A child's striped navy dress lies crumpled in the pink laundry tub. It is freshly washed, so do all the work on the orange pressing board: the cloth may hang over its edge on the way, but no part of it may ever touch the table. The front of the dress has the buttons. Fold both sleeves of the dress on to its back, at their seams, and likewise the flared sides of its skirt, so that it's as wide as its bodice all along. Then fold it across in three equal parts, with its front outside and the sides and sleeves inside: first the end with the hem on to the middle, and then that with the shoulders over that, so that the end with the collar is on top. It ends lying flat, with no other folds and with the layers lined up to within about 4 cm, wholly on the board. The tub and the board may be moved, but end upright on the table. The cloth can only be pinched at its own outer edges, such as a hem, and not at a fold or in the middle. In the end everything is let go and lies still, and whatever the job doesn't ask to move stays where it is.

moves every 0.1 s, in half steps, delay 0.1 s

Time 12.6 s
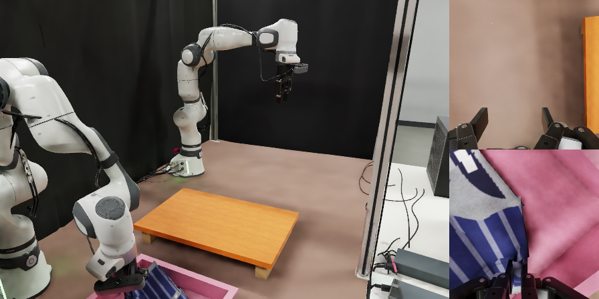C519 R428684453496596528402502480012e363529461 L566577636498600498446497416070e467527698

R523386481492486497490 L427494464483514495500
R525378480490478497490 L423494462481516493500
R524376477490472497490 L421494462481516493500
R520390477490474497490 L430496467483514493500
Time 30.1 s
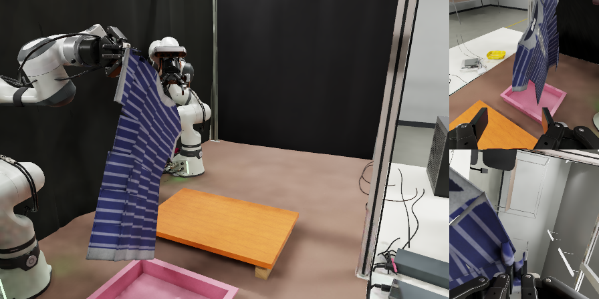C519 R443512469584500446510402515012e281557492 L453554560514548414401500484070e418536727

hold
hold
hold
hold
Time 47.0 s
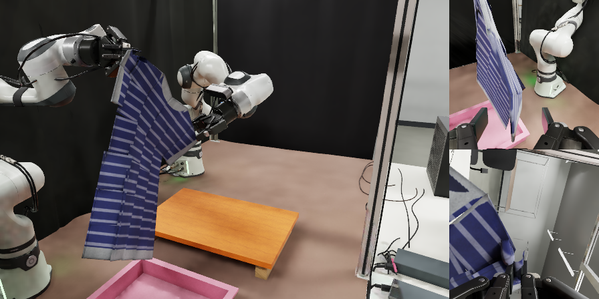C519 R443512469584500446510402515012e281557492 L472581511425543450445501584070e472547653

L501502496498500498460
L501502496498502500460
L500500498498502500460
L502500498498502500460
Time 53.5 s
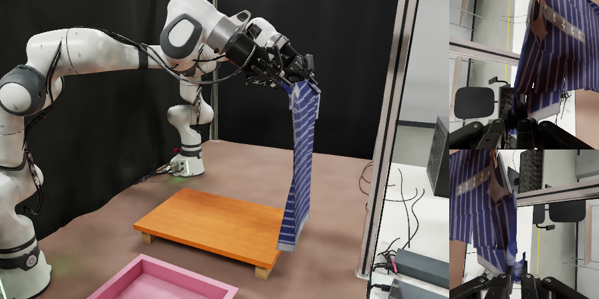C519 R541534470579559483556420479012e377534467 L578543543555558440443579523013e470535672

R500510524 L505498505
R502508514 L504500503
R501504506 L500500502
hold
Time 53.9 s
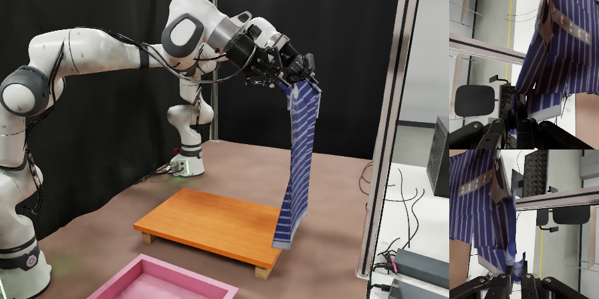C519 R541535474577562484558422479012e378534468 L579543543556557441442579521013e470535672

hold
hold
hold
hold
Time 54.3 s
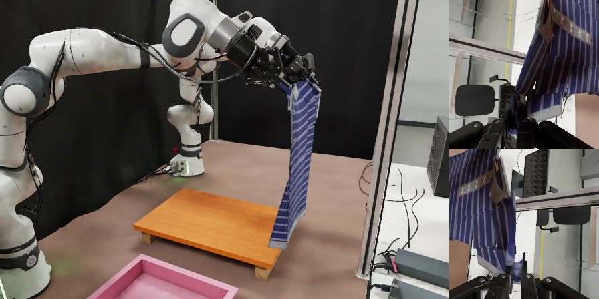C519 R541535474577562484558422479012e378534468 L579543543556557441442579521013e470535672

hold
hold
hold
hold
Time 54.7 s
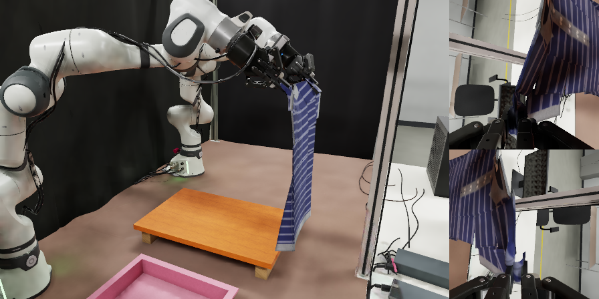C519 R541535474577562484558422479012e378534468 L579543543556558441442579522013e470535672

hold
hold
hold
hold
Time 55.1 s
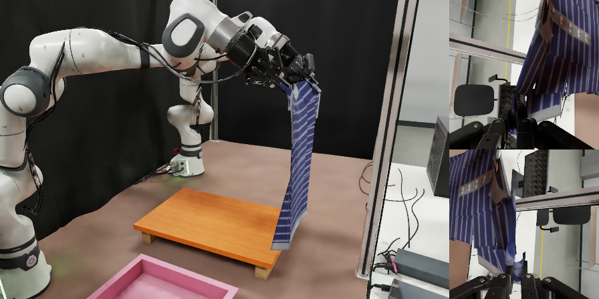C519 R541535474577562484558422479012e378534468 L579543543556558441442579522013e470535672

hold
hold
hold
hold
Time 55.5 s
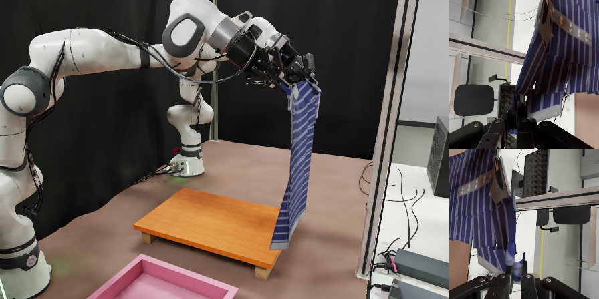C519 R541535474577562484558422479012e378534468 L579543543556558441442579522013e470535672

hold
hold
hold
hold
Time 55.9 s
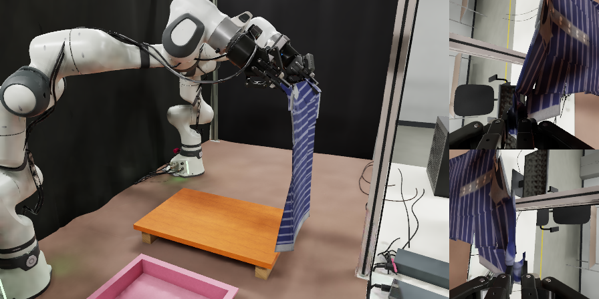C519 R541535474577562484558422479012e378534468 L579543543556558441442579522013e470535672

hold
hold
hold
hold
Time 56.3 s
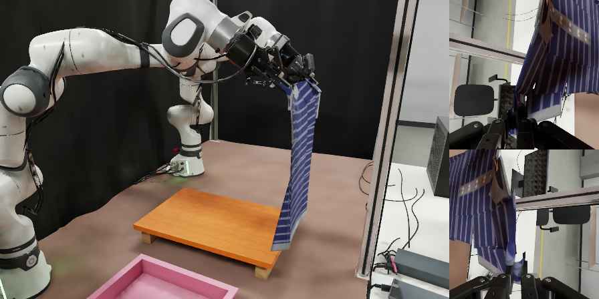C519 R541535474577562484558422479012e378534468 L579543543556558441442579522013e470535672

hold
hold
hold
hold
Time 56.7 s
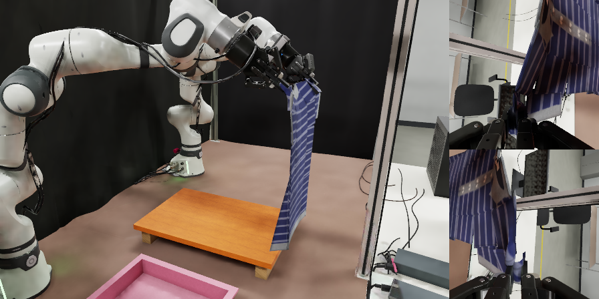C519 R540535474577562484558422479012e378534468 L579543543556558441442579522013e470535672

hold
hold
hold
hold
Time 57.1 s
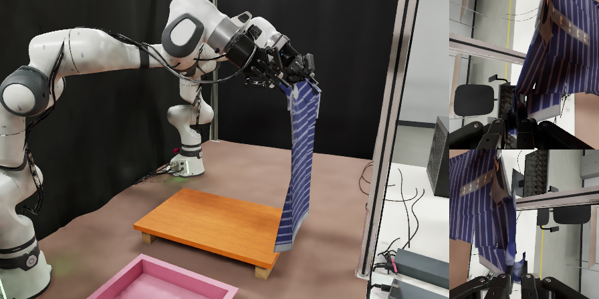C519 R540535474577562484558422479012e378534468 L579543543556558441442579522013e470535672

hold
hold
hold
hold
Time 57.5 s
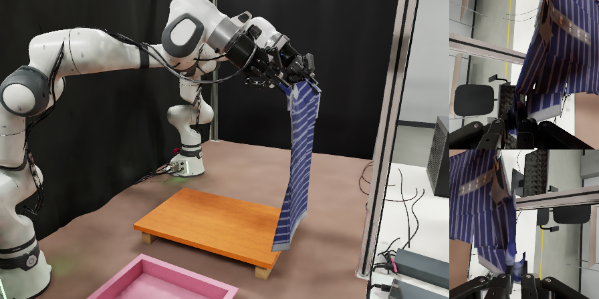C519 R540535474577562484558422479012e378534468 L579543543556558441442579522013e470535672

hold
hold
hold
hold
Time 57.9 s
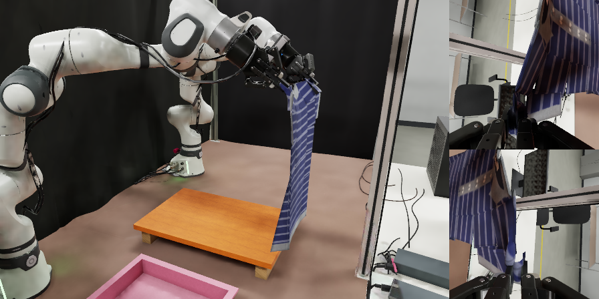C519 R540535474577562484558421479012e378534468 L579543543556558441442579522013e470535672

hold
hold
hold
hold
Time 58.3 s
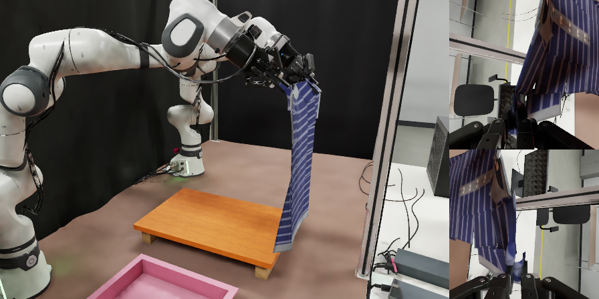C519 R540535474577561484558421479012e378534468 L579543543556558441442579522013e470535672

hold
hold
hold
hold
